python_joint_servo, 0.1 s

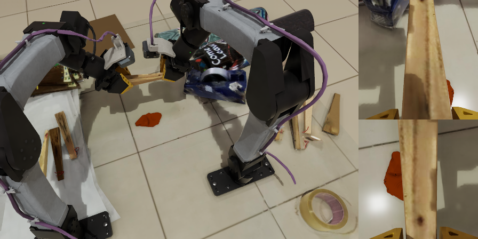R joints 8 93 82 -68 -33 -71, 309 -118 184, 9 56 -83, 99 -14 1, 19. L joints -24 109 96 -64 43 68, 323 -12 180, -12 -69 -71, -99 13 4, 30. Camera -133 -8 697, 48 -16 -86, -34 -94 -1
right.servo_j([0.136, 1.616, 1.426, -1.187, -0.569, -1.236])
right.gripper.move(0.019)
left.servo_j([-0.411, 1.900, 1.673, -1.116, 0.754, 1.188])
left.gripper.move(0.030)

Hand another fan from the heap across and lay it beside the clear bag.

right.servo_j([0.137, 1.613, 1.422, -1.187, -0.571, -1.236])
right.gripper.move(0.052)
left.servo_j([-0.411, 1.895, 1.667, -1.099, 0.747, 1.190])
left.gripper.move(0.000)
